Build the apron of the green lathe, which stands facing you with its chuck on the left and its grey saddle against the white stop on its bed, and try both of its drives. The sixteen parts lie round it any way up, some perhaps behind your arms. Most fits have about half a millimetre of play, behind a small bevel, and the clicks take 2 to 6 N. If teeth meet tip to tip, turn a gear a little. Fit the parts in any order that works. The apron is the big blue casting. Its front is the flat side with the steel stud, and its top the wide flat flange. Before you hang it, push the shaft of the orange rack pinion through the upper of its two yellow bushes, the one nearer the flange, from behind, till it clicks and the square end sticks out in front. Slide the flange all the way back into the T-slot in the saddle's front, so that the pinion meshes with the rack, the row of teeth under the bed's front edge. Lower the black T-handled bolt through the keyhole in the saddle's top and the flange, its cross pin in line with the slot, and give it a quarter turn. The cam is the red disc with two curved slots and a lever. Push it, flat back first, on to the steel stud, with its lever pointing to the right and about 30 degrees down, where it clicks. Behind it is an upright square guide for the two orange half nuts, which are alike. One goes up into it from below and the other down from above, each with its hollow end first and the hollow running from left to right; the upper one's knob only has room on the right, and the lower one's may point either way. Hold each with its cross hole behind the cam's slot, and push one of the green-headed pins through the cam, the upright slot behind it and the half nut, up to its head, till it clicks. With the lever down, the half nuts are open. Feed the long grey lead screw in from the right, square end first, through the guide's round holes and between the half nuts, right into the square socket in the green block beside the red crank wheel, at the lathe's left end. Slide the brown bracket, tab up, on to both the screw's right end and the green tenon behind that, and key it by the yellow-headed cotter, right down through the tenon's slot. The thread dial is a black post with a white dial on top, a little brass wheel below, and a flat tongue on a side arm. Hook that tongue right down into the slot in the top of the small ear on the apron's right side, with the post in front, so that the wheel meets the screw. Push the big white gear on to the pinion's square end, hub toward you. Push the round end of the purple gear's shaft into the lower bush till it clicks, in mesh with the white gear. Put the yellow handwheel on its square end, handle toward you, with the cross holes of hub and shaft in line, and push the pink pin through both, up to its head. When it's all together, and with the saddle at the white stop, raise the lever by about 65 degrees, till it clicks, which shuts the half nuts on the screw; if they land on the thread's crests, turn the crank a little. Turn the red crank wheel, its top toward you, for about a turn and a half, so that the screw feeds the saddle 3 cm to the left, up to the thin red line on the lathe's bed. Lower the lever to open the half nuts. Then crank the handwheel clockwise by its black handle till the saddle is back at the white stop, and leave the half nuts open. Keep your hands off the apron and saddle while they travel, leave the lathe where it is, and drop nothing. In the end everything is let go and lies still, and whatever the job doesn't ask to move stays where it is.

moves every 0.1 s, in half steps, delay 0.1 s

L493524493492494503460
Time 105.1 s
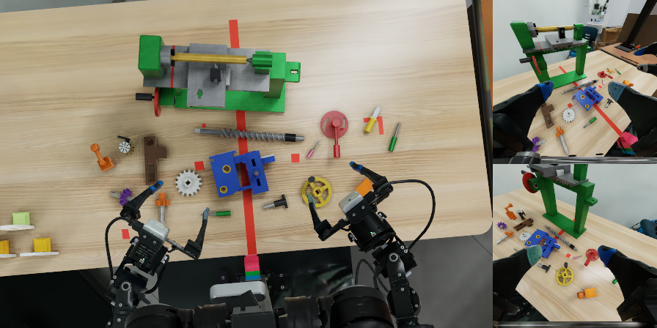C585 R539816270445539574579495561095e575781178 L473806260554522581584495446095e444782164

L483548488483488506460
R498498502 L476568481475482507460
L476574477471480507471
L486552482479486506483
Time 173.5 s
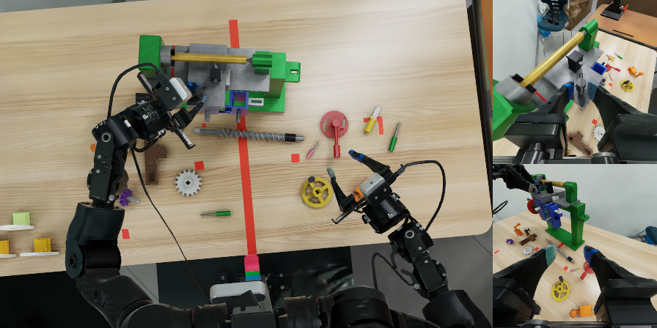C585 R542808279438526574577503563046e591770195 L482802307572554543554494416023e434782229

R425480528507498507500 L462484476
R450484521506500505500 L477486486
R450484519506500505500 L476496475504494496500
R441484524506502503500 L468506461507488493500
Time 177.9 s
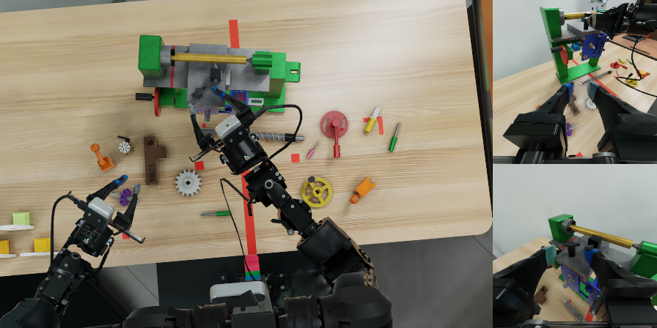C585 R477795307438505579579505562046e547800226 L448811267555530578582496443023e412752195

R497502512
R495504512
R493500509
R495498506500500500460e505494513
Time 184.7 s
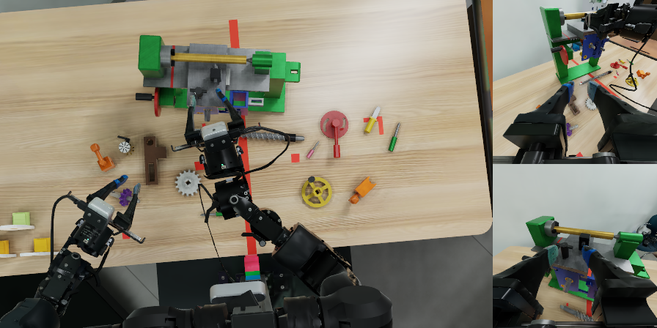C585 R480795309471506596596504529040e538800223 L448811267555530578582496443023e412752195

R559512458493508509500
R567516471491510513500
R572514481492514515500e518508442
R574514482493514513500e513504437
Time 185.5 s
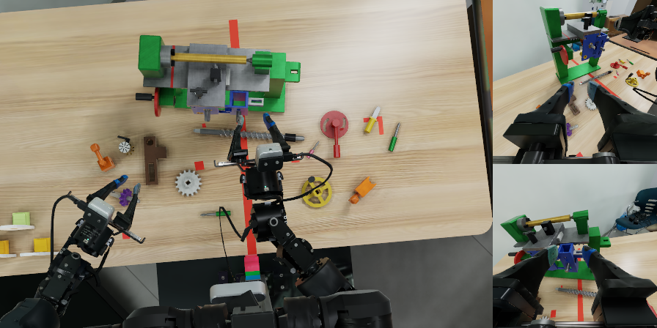C585 R505800299484512598596523513040e547802206 L448811267555530578582496443023e412752195

R570522483489512509500e515492453
R566528487487508505500e514492459
R564540488484506502500
R559544490484504500500
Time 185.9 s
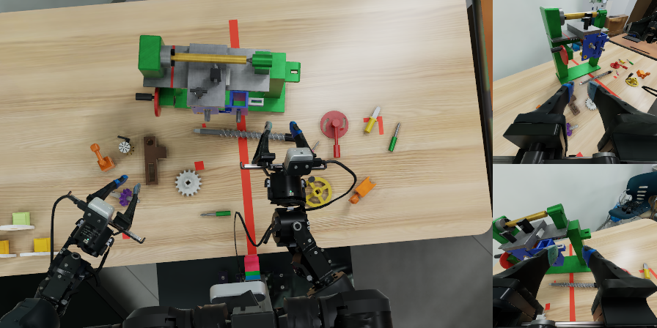C585 R519807297490521597595531503040e551801198 L448811267555530578582496443023e412752195

R553550493483502494500
R547558497479498490500
R544562499479496488500
R544566501477496488500
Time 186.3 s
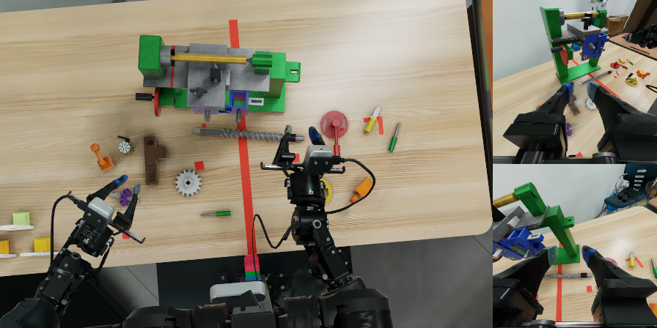C585 R528816296491532594596528500040e555800197 L448811267555530578582496443023e412752195

R542568502477496486500e513498507
R540562502479496486500e511500511
R540560502479496488500
R542564502477496488500
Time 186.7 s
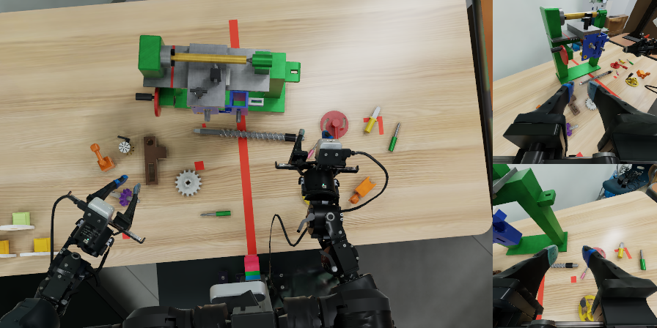C585 R535829296491547588598520499040e558799199 L448811267555530578582496443023e412752195

R542564504479496486500
R540562504479496486500
R538558502479496488500
R534550501483496490500
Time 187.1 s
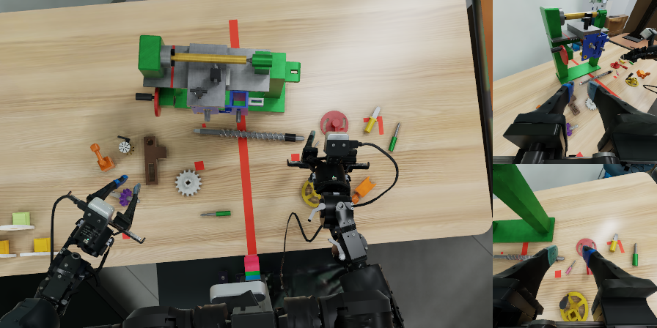C585 R543843297493562579599511499040e561799203 L448811267555530578582496443023e412752195

R528540501487496491500
R524534500489498493500
R520526500491498493500
R516522500492498495500
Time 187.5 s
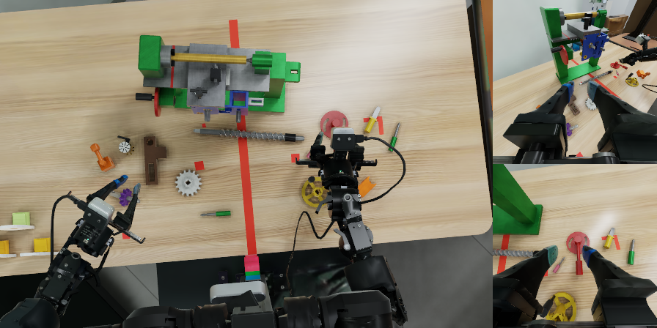C585 R547849297495567574600508500040e562799206 L448811267555530578582496443023e412752195

R512518499492498495500
R510516499494498495500
R510514499494496495500
R512516499494496495500
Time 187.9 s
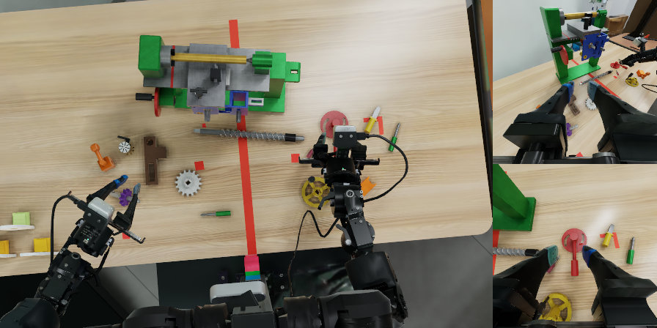C585 R549853298496570571600505500040e563799208 L448811267555530578582496443023e412752195

R512514499494498495500
R508510499
R504504498
hold
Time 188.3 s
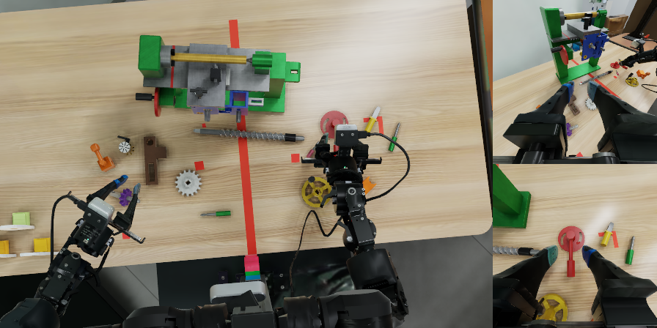C585 R550854298497572569600504500040e563799209 L448811267555530578582496443023e412752195

hold
hold
hold
hold
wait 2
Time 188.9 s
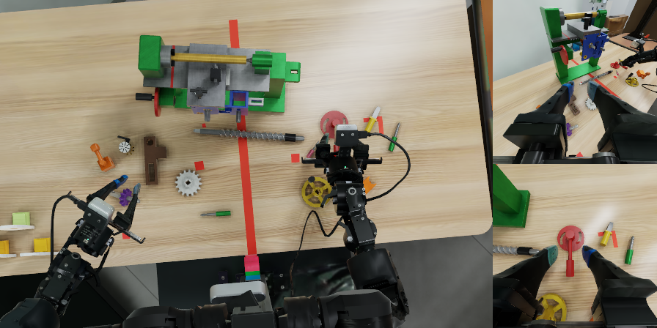C585 R550855297497572569600504501040e563799210 L448811267555530578582496443023e412752195

R499510514
R497518526
R497520528502500500500
R492514515
R495514510
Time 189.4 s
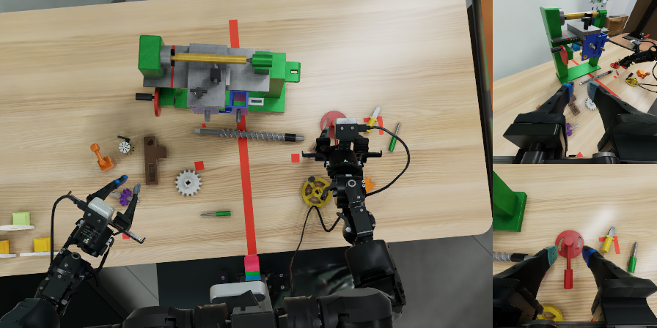C585 R551857301497572570600503501040e562799214 L448811267555530578582496443023e412752195

R495514512
R495512514
R495510510
R495510510
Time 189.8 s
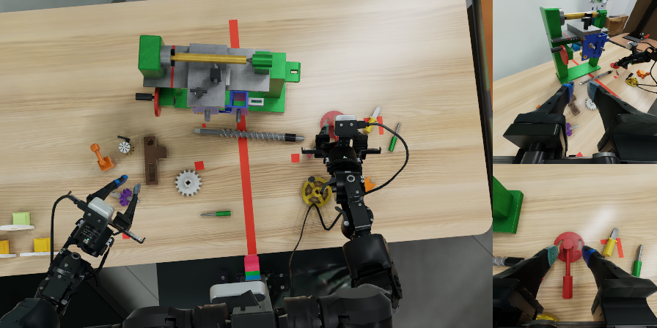C585 R551860304497572570600503501040e560799217 L448811267555530578582496443023e412752195

R495512510
R495512512
R493506507500500502460
R494502503500500502460
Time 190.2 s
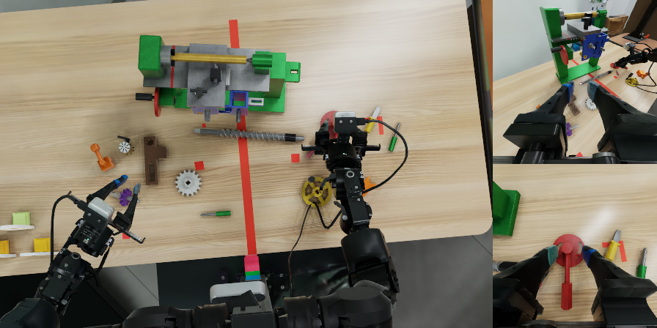C585 R551861306497572569600503501026e559799219 L448811267555530578582496443023e412752195

R494500499500500502474
R494502499500500502483
R494502499500500502483
R494500499500500502483
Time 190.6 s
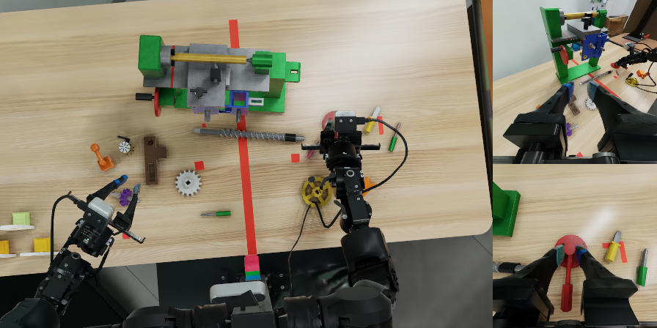C585 R551861306497572570600503501017e559799220 L448811267555530578582496443023e412752195

R496502500
hold
hold
hold
